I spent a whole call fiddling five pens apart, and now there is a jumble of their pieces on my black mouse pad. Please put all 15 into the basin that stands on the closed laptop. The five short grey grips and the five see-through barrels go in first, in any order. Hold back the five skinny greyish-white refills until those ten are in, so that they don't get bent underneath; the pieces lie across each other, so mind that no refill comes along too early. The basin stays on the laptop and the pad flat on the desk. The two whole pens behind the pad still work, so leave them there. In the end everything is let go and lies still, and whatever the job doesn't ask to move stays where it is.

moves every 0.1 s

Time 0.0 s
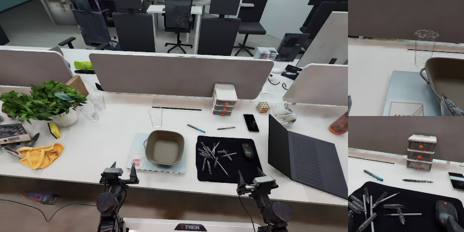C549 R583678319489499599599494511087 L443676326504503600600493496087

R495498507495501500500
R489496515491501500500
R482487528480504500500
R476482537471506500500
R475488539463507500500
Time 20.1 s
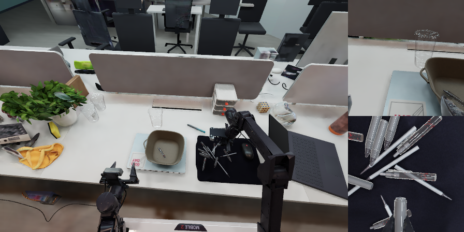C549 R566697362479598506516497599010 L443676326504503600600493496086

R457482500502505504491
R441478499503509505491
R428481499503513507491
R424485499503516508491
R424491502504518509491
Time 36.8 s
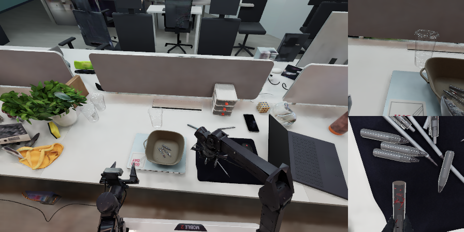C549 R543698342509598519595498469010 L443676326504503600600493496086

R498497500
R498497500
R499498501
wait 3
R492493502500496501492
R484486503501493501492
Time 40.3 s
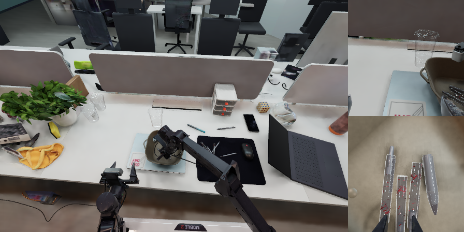C549 R489704353476593526571499571023 L443676326504503600600493496086

R519464507
R534452512500502500500
R554461518498505497500
R568470523496508496500
R573487525495509495500
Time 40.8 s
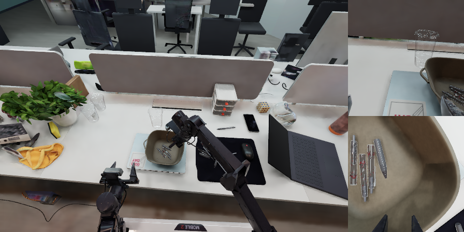C549 R510688361479594525576499566023 L443676326504503600600493496086

R573500525494509494500
R567516525494508495500
R563528523494507496500
R551539521497506497500
R540544519500505499500
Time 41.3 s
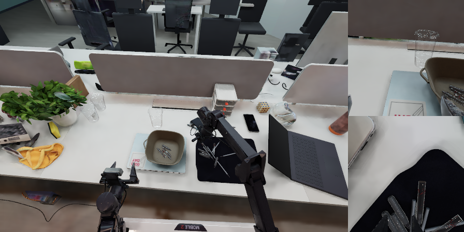C549 R541702370490598517584499554023 L443676326504503600600493496086

R521538513
R510529510
R502519507503499501500
R501514504
R501509503
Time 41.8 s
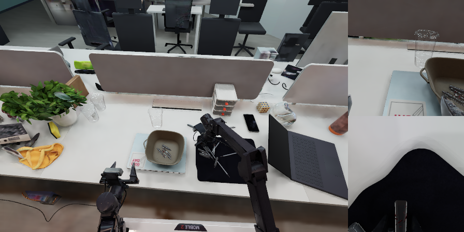C549 R545715373490598519584498554023 L443676326504503600600493496086

R501506501
R501502501
R502501500
hold
hold
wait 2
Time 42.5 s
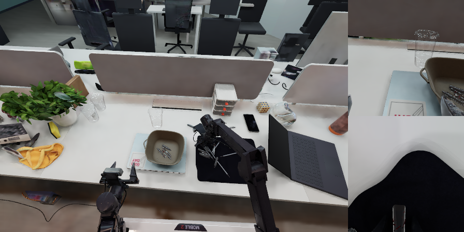C549 R545716373490598519584498554023 L443676326504503600600493496086

hold
hold
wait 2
R500500499500500500477
R500500500500500500477
R500500500500500500491
